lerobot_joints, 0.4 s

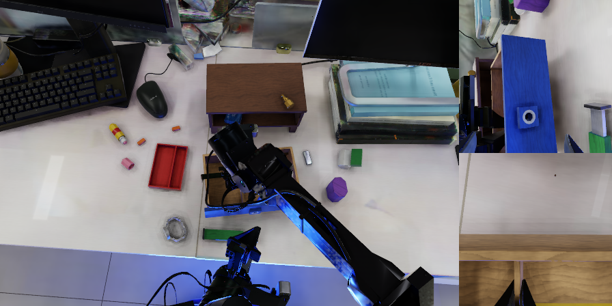R joints 42 118 103 -54 8 29, 379 -9 69, 32 11 -94, 19 -98 -5, 4. L joints -73 90 43 15 -42 60, 227 -43 111, 81 -41 -42, -43 7 -90, 65. Camera 145 -5 769, 37 3 -93, 7 -100 0
{"right_j1.pos": 42.2, "right_j2.pos": 118.4, "right_j3.pos": 103.0, "right_j4.pos": -54.5, "right_j5.pos": 8.1, "right_j6.pos": 28.9, "right_grip.pos": 5, "left_j1.pos": -73.1, "left_j2.pos": 90.0, "left_j3.pos": 43.4, "left_j4.pos": 14.5, "left_j5.pos": -42.1, "left_j6.pos": 60.5, "left_grip.pos": 74}

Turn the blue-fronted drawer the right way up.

{"right_j1.pos": 43.0, "right_j2.pos": 122.9, "right_j3.pos": 101.1, "right_j4.pos": -49.9, "right_j5.pos": 12.7, "right_j6.pos": 34.5, "right_grip.pos": 0, "left_j1.pos": -58.7, "left_j2.pos": 72.4, "left_j3.pos": 45.3, "left_j4.pos": -24.0, "left_j5.pos": -8.6, "left_j6.pos": 42.2, "left_grip.pos": 53}
